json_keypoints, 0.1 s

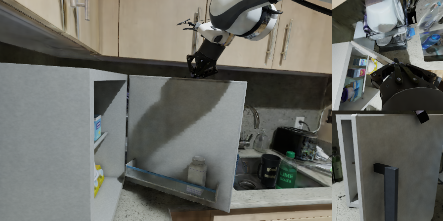R 546 -107 495, 58 -14 -80, -63 -70 -33, 0. Camera 164 495 489, 63 -76 -17, -76 -65 6
{"arm": {"points": [476.3, -89.4, 591.4, 552.0, -99.6, 498.2, 539.4, -113.7, 491.7]}}

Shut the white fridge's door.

{"arm": {"points": [457.3, -54.9, 582.5, 531.2, -59.5, 487.5, 518.6, -73.3, 480.5]}}
